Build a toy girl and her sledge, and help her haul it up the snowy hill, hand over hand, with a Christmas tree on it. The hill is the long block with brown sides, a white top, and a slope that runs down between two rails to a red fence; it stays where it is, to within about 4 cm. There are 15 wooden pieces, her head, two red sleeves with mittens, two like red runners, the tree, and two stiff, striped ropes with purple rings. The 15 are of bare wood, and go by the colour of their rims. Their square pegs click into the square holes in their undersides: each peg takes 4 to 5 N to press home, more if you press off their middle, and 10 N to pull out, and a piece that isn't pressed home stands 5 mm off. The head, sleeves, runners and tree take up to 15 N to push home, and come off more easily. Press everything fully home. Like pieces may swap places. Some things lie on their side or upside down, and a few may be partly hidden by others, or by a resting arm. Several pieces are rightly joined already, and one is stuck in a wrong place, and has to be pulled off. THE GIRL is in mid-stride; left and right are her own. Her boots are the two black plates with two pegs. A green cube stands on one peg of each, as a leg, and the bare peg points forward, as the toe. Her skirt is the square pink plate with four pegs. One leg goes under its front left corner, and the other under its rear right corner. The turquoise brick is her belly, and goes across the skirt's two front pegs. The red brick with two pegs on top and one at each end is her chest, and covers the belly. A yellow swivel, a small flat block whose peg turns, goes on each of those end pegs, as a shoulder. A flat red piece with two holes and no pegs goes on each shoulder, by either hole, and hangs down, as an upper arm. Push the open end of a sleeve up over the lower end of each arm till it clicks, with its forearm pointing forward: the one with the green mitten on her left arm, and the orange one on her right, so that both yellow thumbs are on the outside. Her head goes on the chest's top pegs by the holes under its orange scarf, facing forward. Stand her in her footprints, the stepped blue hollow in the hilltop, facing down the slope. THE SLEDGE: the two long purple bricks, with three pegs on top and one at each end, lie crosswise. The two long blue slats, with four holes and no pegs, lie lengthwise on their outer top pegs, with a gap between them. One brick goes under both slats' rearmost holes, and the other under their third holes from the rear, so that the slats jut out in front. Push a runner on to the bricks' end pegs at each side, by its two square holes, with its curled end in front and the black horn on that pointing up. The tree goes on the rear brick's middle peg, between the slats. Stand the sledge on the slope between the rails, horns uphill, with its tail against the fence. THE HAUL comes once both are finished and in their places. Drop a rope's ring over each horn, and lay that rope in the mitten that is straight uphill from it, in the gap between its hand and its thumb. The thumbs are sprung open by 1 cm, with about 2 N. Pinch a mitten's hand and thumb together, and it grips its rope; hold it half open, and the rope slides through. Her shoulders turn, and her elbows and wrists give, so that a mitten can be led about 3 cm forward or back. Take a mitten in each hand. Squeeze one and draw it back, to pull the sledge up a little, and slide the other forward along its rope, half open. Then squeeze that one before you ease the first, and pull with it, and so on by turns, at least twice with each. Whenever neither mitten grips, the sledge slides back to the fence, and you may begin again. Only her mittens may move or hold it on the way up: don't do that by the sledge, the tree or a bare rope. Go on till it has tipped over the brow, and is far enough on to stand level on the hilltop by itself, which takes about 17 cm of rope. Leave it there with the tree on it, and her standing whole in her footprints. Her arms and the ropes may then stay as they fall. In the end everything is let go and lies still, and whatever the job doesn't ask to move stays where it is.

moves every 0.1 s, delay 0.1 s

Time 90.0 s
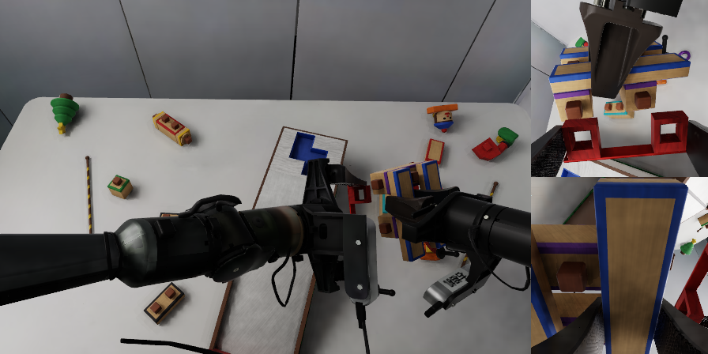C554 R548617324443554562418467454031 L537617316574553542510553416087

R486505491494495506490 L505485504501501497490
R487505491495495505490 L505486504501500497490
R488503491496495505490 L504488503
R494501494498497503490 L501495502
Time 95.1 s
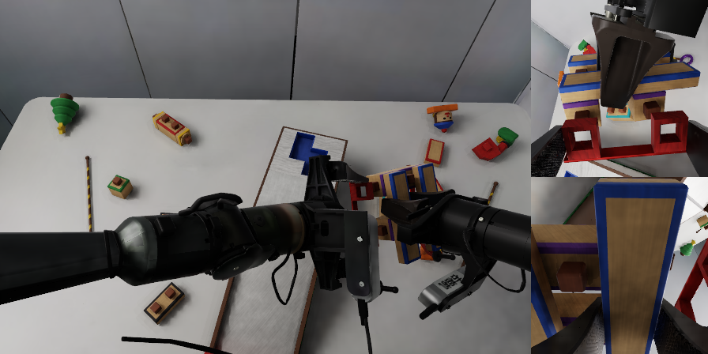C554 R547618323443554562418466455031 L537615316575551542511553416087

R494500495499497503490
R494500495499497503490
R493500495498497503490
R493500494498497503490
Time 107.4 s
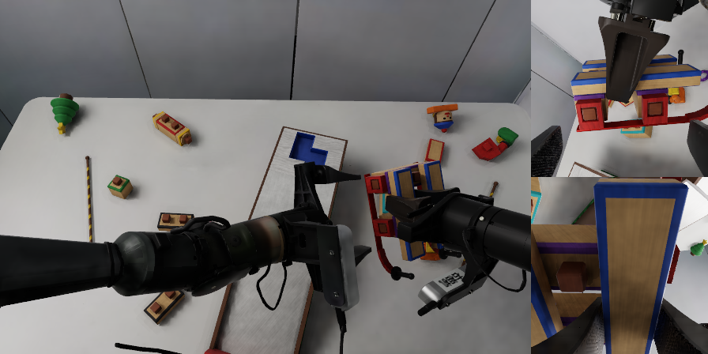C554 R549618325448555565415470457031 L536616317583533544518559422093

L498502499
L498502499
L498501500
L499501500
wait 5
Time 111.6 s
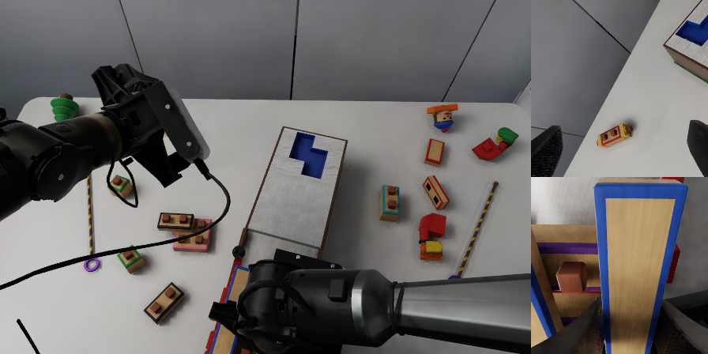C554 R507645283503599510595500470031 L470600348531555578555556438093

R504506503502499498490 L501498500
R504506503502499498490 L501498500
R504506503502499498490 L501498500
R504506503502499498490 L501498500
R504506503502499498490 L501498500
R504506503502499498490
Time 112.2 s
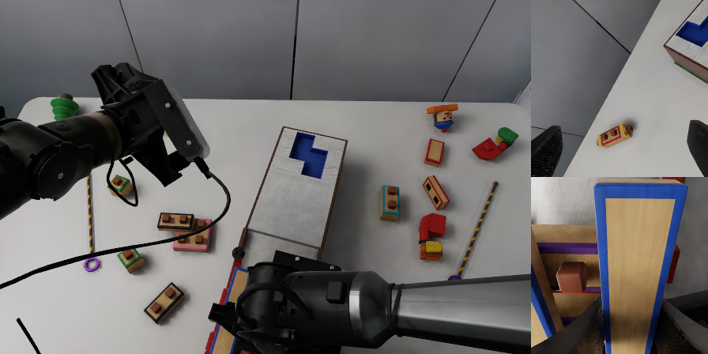C554 R507646283503599510595500470031 L470600348531555578555556438093

R504505502
R503503501
hold
hold
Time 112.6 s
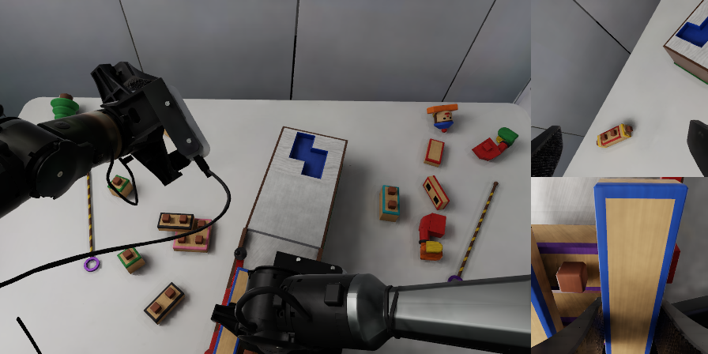C554 R508647283504599511596499471031 L470599348531555577555556438093

hold
R501502501
R501504503
R501507505
R502509507501499499490
R502510507
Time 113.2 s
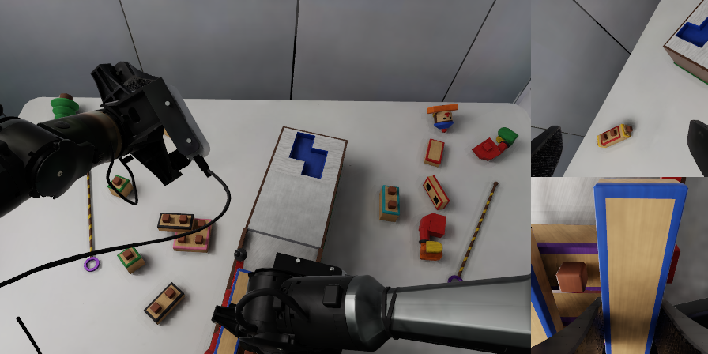C554 R508648283504599511596499471031 L470599348531555577555556438093

R502510507
R501510506
R501510505
R501508504
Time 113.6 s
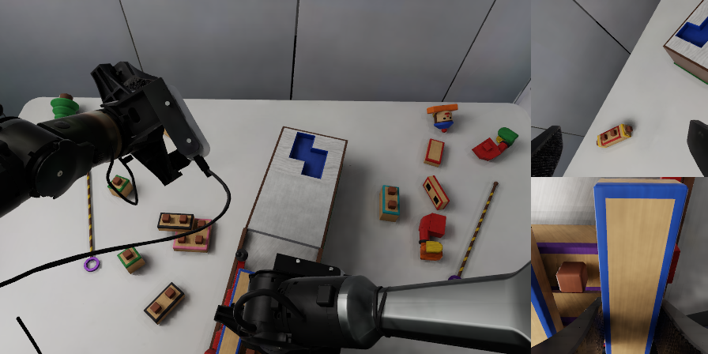C554 R508652285505599512596499471031 L470599348531555577555556438093

R501505503
R500503502
R501502502
R501501502
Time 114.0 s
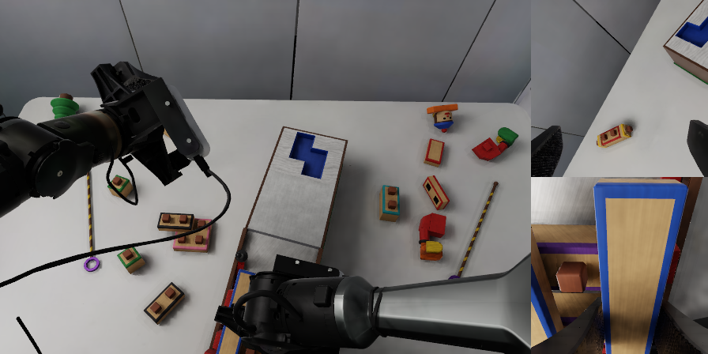C554 R508653285504599512596499472031 L470599348531555577555556438093

R501501502
R501501502
R501501502
R501501502
R501501502
R501501502
R501501502
R501501502
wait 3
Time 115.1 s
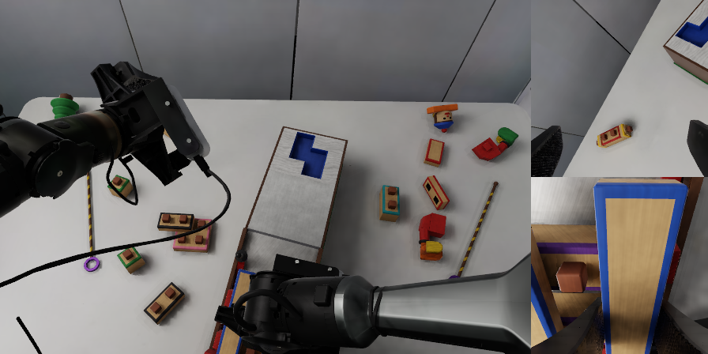C554 R508653285505599512596499472031 L470599348531555577555556438093

R501501501500501500520
R501501501500501501520
R501501500500501500514
R500500497
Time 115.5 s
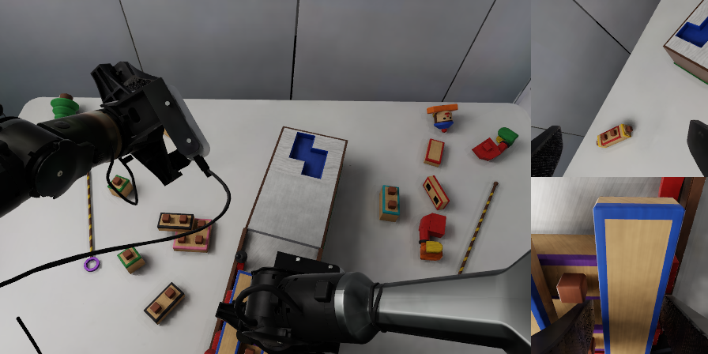C554 R508653286504599512596500471049 L470599348531555577555556438093

R501500497
R501500497
R500500497
R500500497
R500500497
R500500497
R500500497
R500500497
R500500497
R500500498
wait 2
R500500498
R499500498
hold
R500496498 L494503510501497499461
R499492498 L488506520502494497461
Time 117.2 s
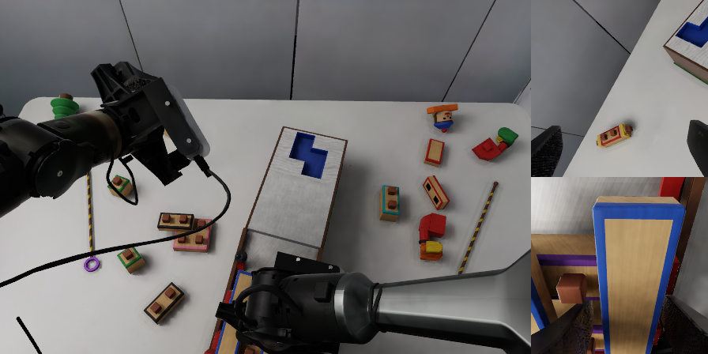C554 R508653286504599512596500471050 L470599348531555577555556438086

R499482497 L474513541503488494474
R499472496 L464518556505484492493
R503465504500504503500 L453523563506482489500
R507464512500507505500 L448526562507482488500
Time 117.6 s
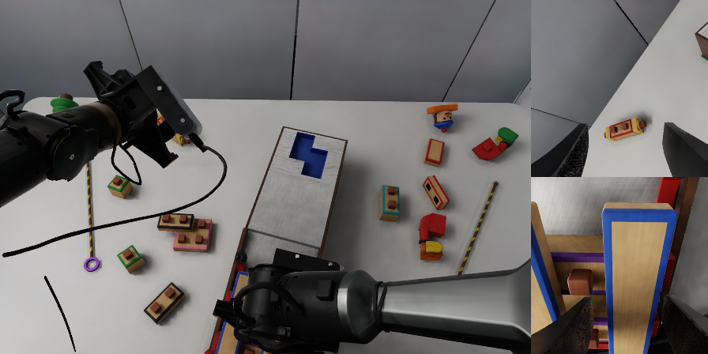C554 R508649286504599513596500471050 L461605361523553581566553447054

R514465522501511507500 L442528556508483486500
R518466530502515508500 L441530551508485487500
R524466536503518509500 L439533543508486486500
R530468539503520509500 L436535537508486486500
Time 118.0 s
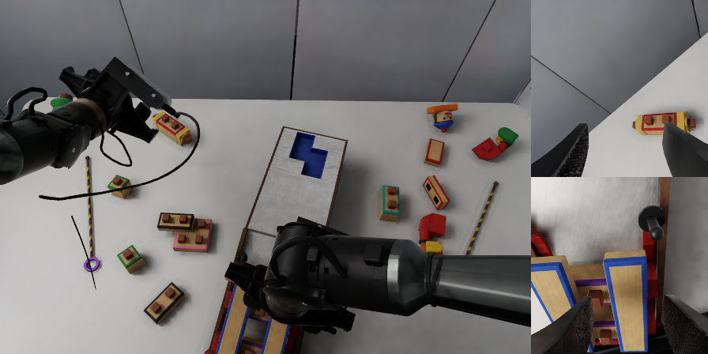C554 R511638294497599516591509460050 L442617380511547588583545466054

R538468542504522510500 L434537529509487485500
R544468544506523511500 L433539523509488485500
R550469543507524511500 L433541514509489483500
R553471543509525512500 L433543508509489482500
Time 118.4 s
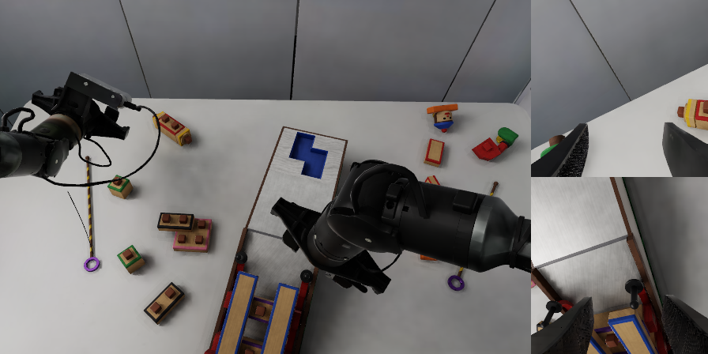C554 R523628309491597523576521439050 L420632390503541591593531483054

R555474541511525512500 L435545501510489480500
R557476541512524512500 L437547496511489479500
R555483537512522510500 L447545499511491480500
R553489535512519508500 L456541504510493482500
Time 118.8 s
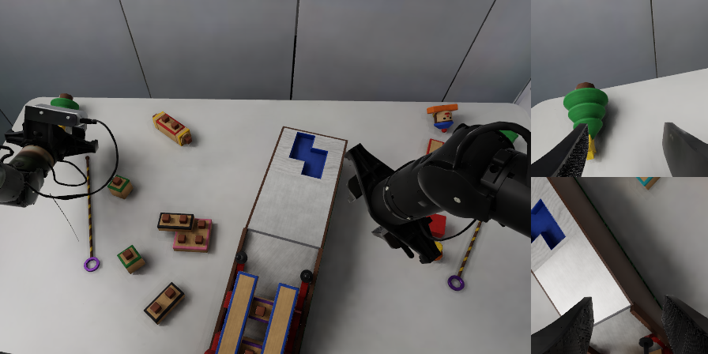C554 R542621322489592537552537423050 L397650390496534594599510501054

R540494525510513505500 L476524512507497488500
R528496517508508503500 L491509517505500494500
R513496508505504502500 L501499514504501498500
R505496503503501501500 L505496508503502500500
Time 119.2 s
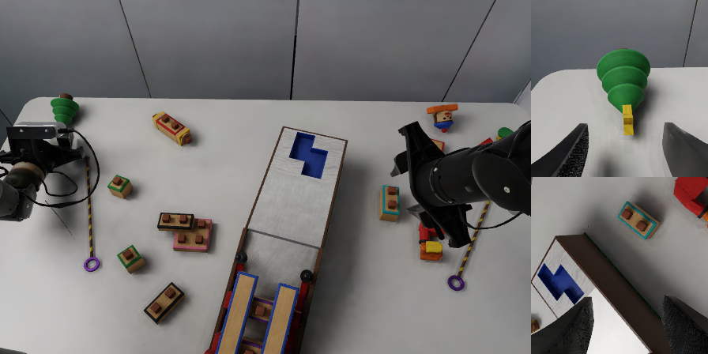C554 R555620330491588547536547419050 L386659394493529595600497508054

R501499501 L503497502501502501500
R500501501500500500500 L499495499501501502500
L500495499
L502495500
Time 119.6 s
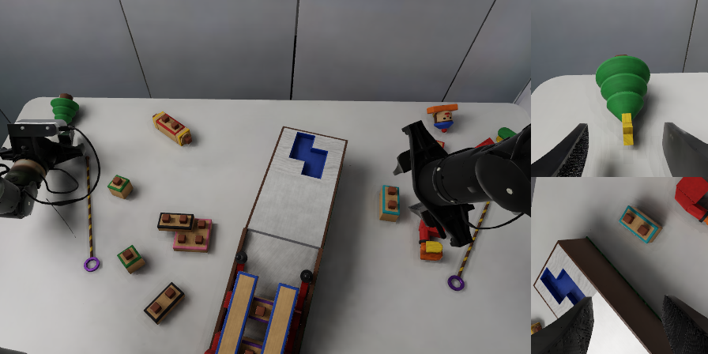C554 R556620330492587548536548420050 L387659395494528596600497507054

L502495500
L502495500
L501495500
L502495500
L502496500
L501496500
L502496500
L502495500
L502495500
L501496500
L502496500
L501497508
L500499515501500500500
L500502524
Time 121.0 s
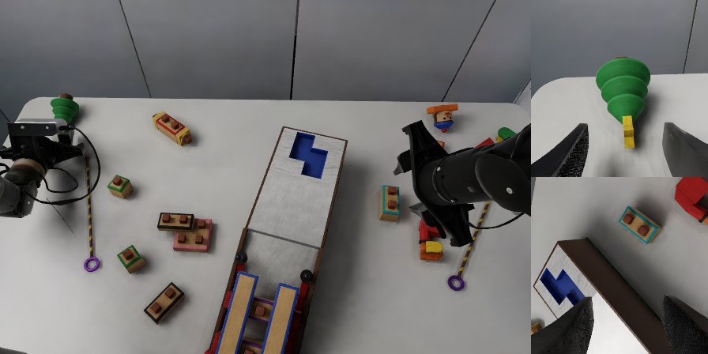C554 R556620330492587548535547419050 L387658395494528596600498507054

L500508528
L501510523
L501508516
L501506508
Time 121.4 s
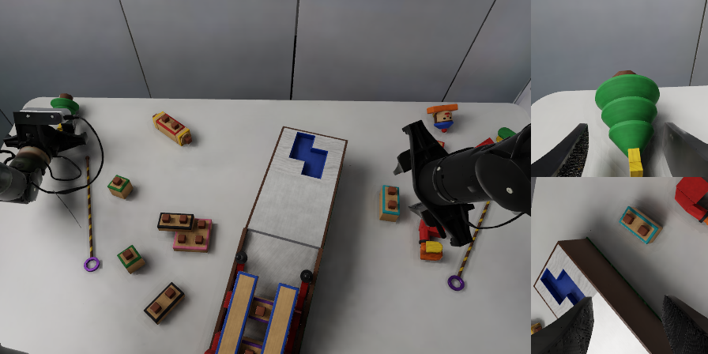C554 R556620330492587548535548419050 L385659403493526596600500507054

L502504504
L502503501
L502503500
L502503500
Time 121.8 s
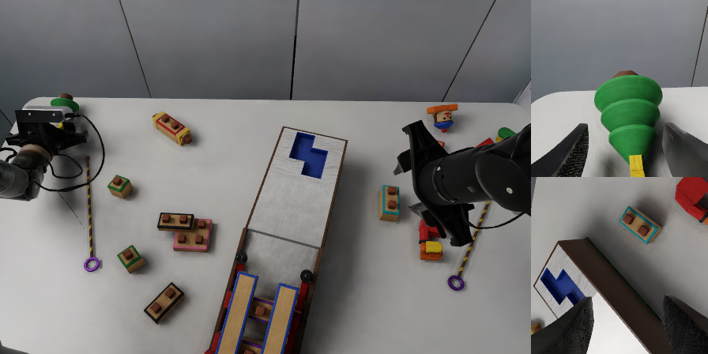C554 R556620330492587548535548420050 L385659405493527596600499507054

L502503501
L502503500
L502502500
L502502500
L502502500
L502502501
L502502501
L502502500
L502501500
L502501500
L502501500
L502501500
L502501500
L501501500500500499468
L501501500500500499468
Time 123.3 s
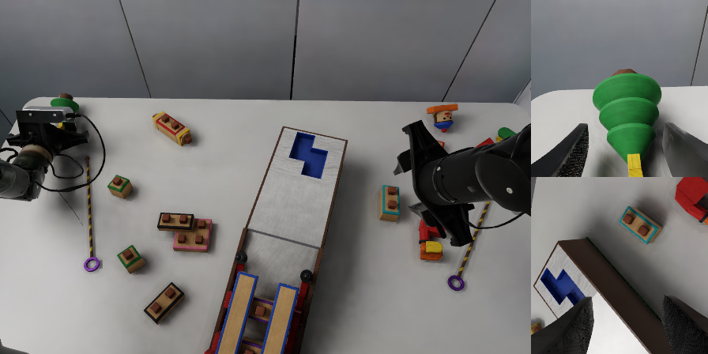C554 R556620330492587548536548420050 L386660405493527596600499507047

L501501500500500500481
L500501500500500500488
L500501500500500500488
L500501500500500500488
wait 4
L500495500
L500489500
L494473512
L489456523500501500490
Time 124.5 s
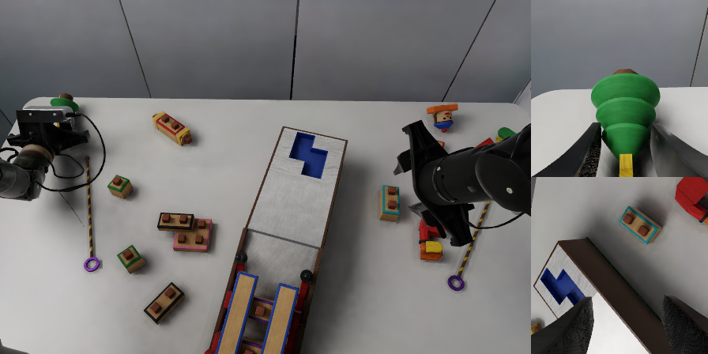C554 R556620330492587548536548420050 L385660406493528596600498508035

L503447536497502500490
L521446541494501500490
L547452527489501500490
L567457511486501499490
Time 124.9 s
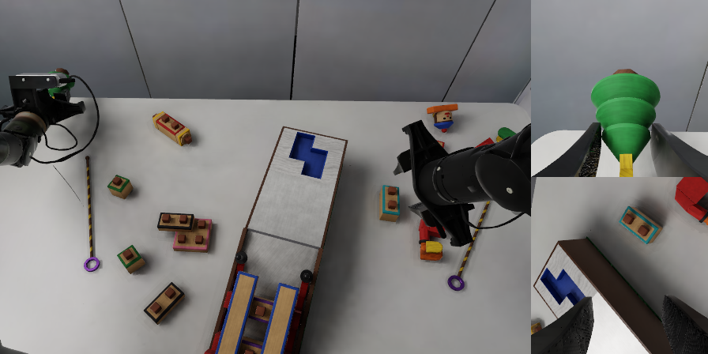C554 R556620330492587548536548420050 L385649415493531595600497509035

L575462493485502499490
L575465481485502499490
L570471468485501498490
L567475461485501497490
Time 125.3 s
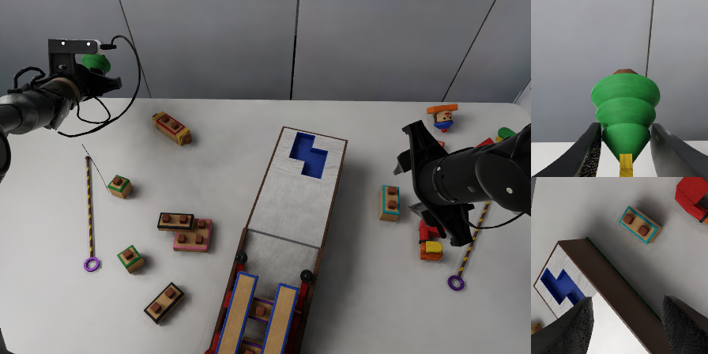C554 R556620330492587548536548420050 L412636415496548588600498506035

L564479454485502497490
L563480450485503497490
L559483444484504497490
L557485440484505498490
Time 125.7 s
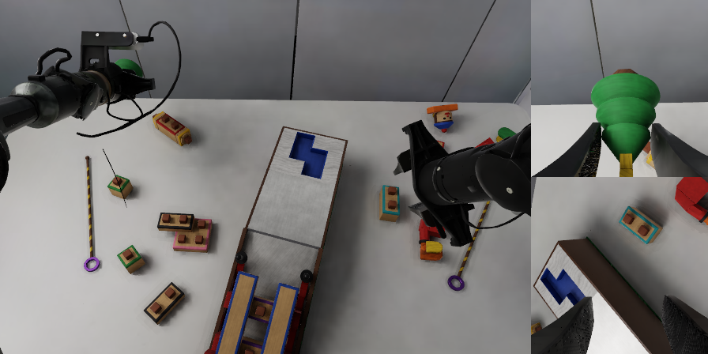C554 R556620330492587548536548420050 L433629400499562578600496504035

L553487435484506498490
L549489431484506499490
L544491427483507499490
L541493425483507499490
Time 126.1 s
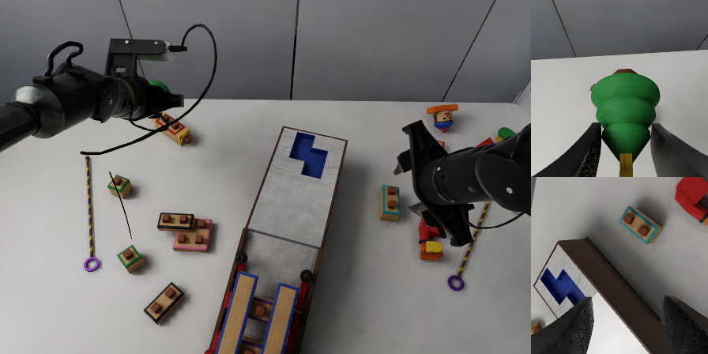C554 R556620330492587548536548420050 L449625382505574568600495499035

L536495422483508499490
L533496420483509500490
L528498418483510500490
L526499417483510500490
